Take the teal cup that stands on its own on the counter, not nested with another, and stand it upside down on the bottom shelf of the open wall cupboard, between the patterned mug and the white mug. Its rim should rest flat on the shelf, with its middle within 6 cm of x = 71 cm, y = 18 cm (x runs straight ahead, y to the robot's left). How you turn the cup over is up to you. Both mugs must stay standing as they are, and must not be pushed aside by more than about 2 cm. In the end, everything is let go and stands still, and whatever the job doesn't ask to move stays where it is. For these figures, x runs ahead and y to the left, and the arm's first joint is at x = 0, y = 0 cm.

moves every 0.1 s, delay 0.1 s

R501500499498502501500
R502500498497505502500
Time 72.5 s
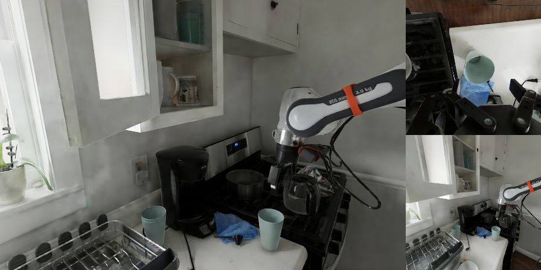C513 R559590422488599500430492429088e639498330

R505500494492512504500
R507500491488518507500
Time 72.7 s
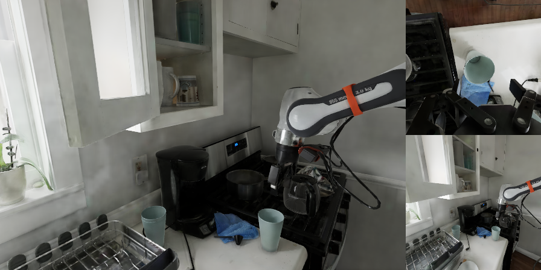C513 R559590422487599499427490432088e639498330

R511501487482527510500
R514501484478534513500
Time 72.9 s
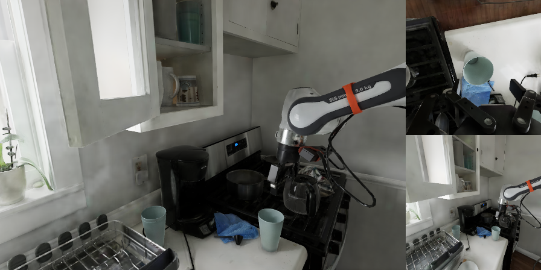C513 R560591421482598494421482441088e639498330

R517503481473541516500
R518504479470545519500
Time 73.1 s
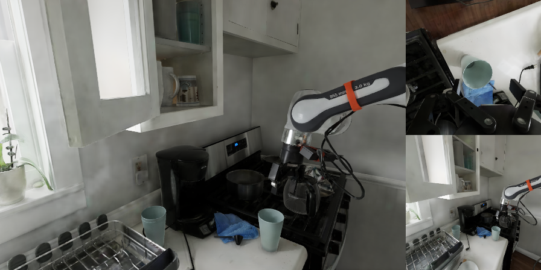C513 R562592420474595486413470460088e640498330

R517506478469547521500
R516507479468548523500
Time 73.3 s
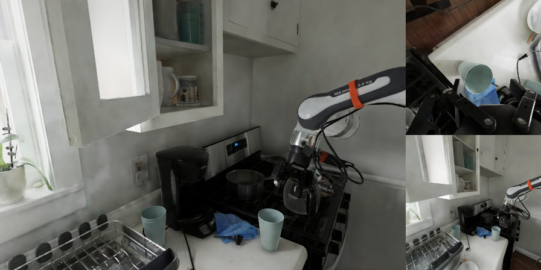C513 R564594418460589480411457487088e642499329

R514509480468547523500
R512511483469546524500
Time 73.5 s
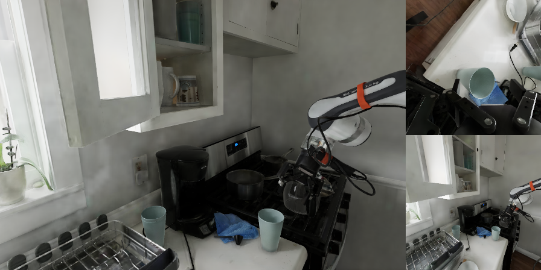C513 R567596416445580477416448516088e644499327

R510515487470545524500
R508518491470544524500
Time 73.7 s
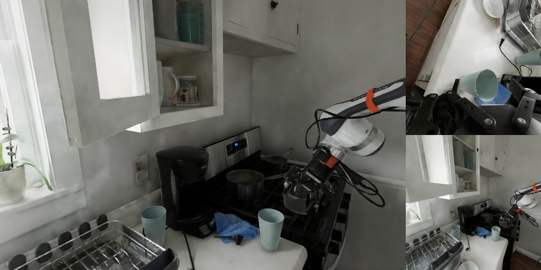C513 R569598415431569479429443542088e646500326

R507522494470542523500
R507524498469540523500
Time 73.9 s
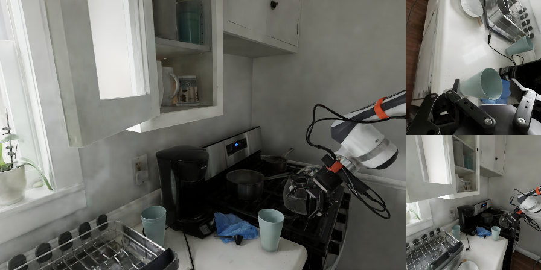C513 R570602414420558485448444564088e648501325

R506528502469538523500
R507532506468537522500
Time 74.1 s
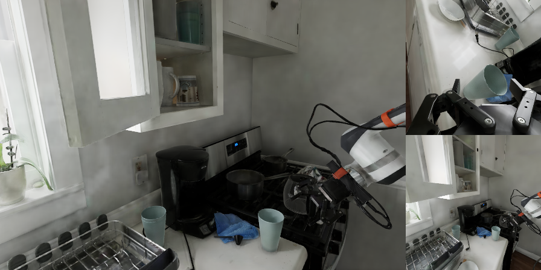C513 R570605413411545493469450581088e649501327

R506537510469534520500
R504540511470530519500
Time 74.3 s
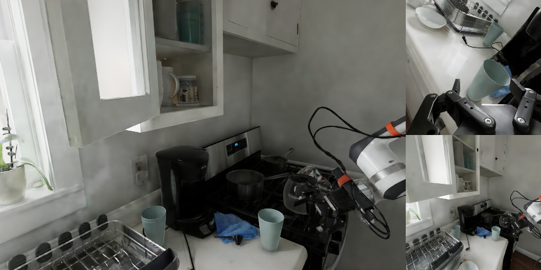C513 R572610414406535505491462592088e648500331

R502538512474525517500
R502538514477522514500
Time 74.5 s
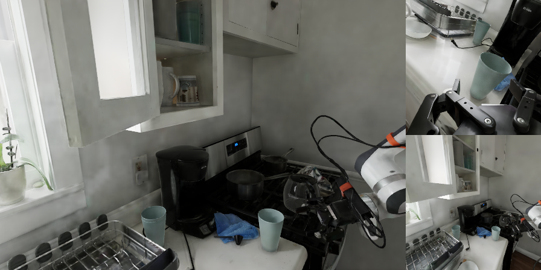C513 R572615415404526514507476597088e645499340

R503534514481518511500
R503531513484514508500
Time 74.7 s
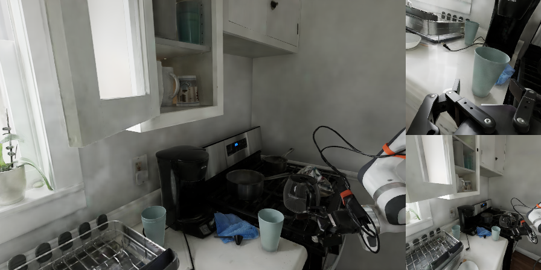C513 R572620416405522521519488598088e639498349

R503523512489510506500
R502516512493507504500
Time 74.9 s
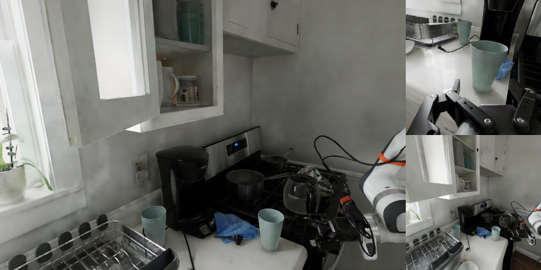C513 R572624416405521525525497597088e634498356

R502509511497505502500
R501503510499503502500
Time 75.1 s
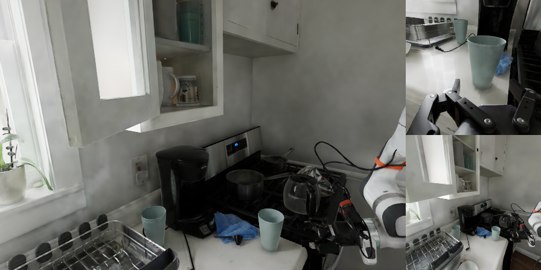C513 R572626417406521526527500596088e630499360

R500499509
R500497508
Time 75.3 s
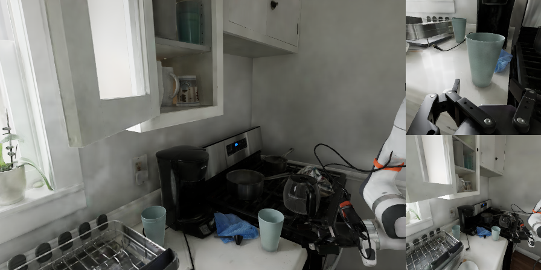C513 R572627417406521527527500596088e629499361

R500497508
R500497507
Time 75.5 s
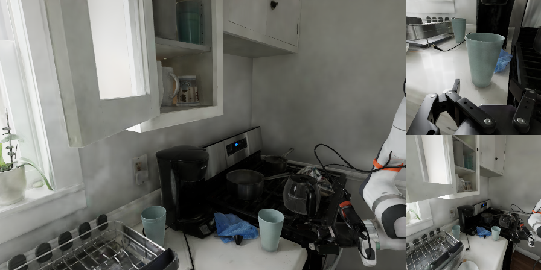C513 R572626418406520527528501596088e629499362

R500498506
R500499504
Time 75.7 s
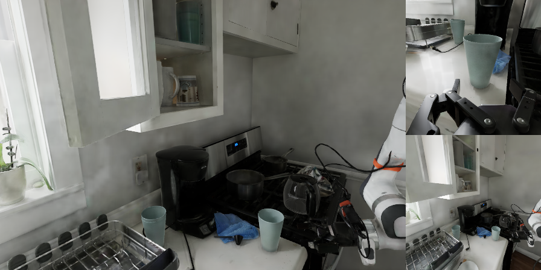C513 R572626419406519528528500596088e628500362

hold
hold
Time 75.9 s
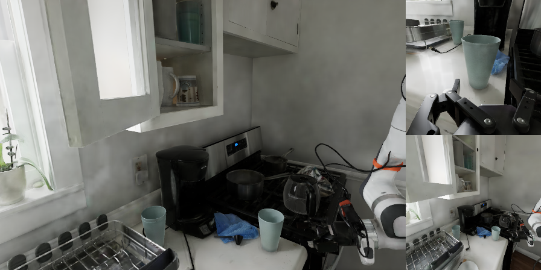C513 R572626419406519528529500596088e628500363

hold
hold
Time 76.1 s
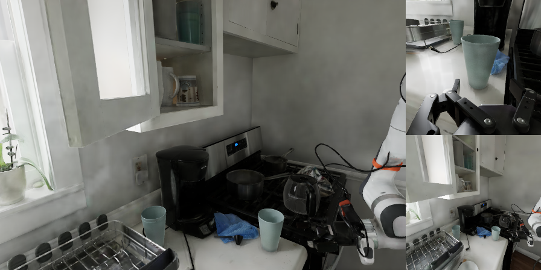C513 R572626419406519528529500596088e628500363

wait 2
R494504503500500499500
R488507507
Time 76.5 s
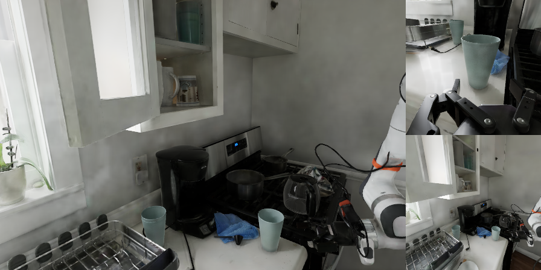C513 R572626420406519528529500596088e627500363

R478510510500499498500
R470512512500498497500
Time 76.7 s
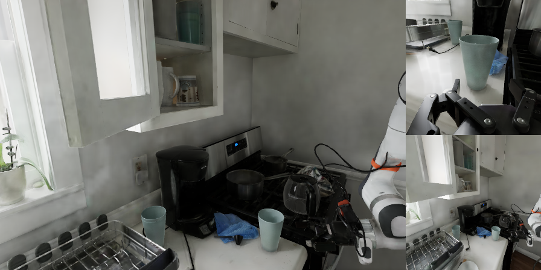C513 R570626421406519530530499595088e625500364

R462512512499498498500
R458511512
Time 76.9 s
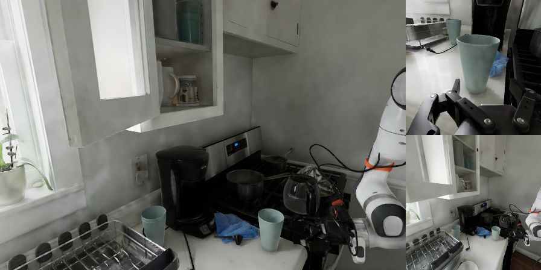C513 R565627423406519530530499595088e622501366

R460510509
R465508507
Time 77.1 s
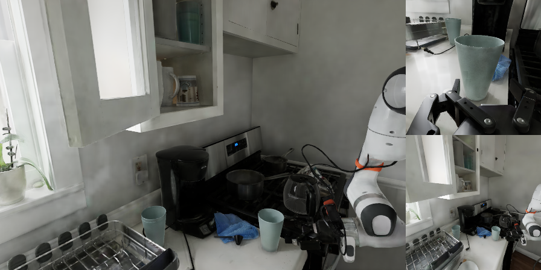C513 R559628425406519529529498596088e618502367

R472507505499499500500
R478505504
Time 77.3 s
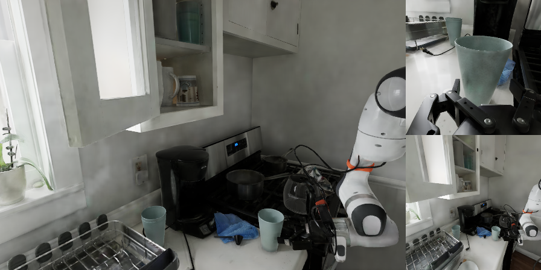C513 R554629426406519529529498596088e614503368

R482504503
R484504502
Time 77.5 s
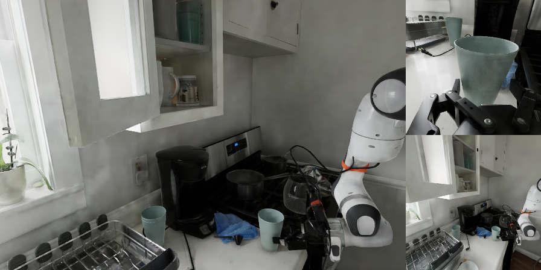C513 R551629426406519529529498596088e612503369

R487503500
R489502498497500501500
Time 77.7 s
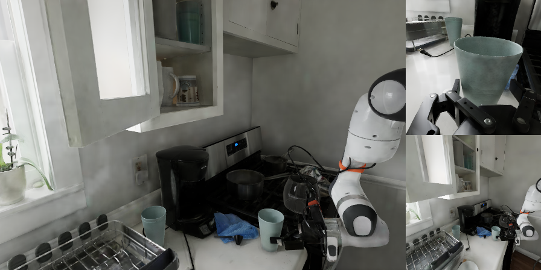C513 R549629427406519529529497596088e611503369

R492502498
R495501498
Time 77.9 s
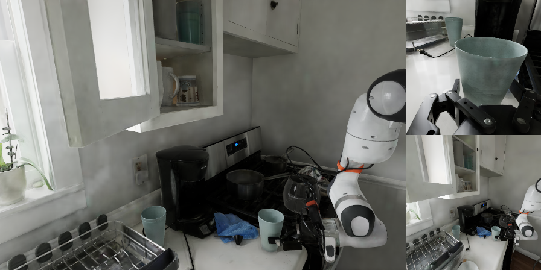C513 R548630427406519529529498596088e611504369

R497501499
R497501499
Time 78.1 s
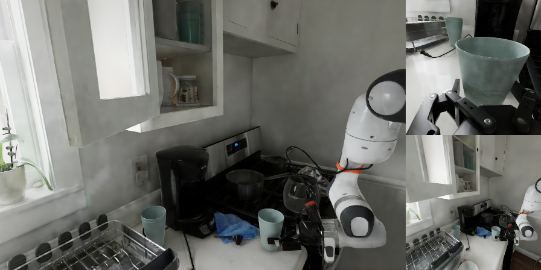C513 R548630426406519529529498596088e610504369

R497501499
R497501499
R498501499
hold
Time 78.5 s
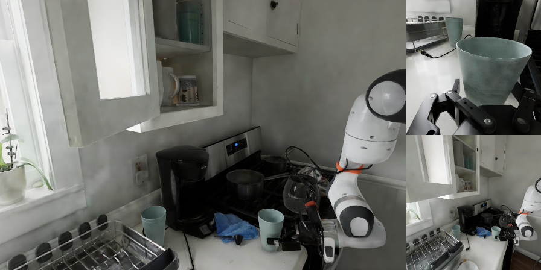C513 R547630426406519528529499596088e610504369

hold
R501500501
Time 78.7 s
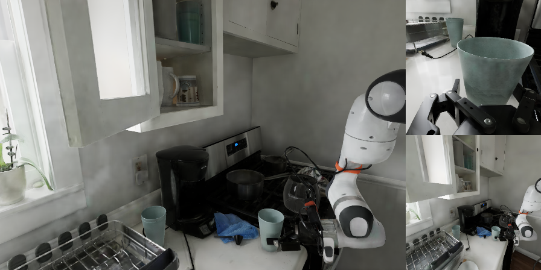C513 R547630426406519528528500596088e610504369

R502500502
R502500501
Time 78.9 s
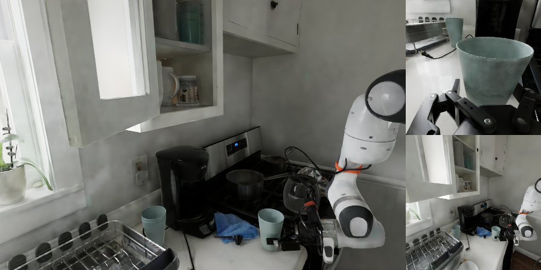C513 R547630426406519528529500596088e610504369

hold
hold
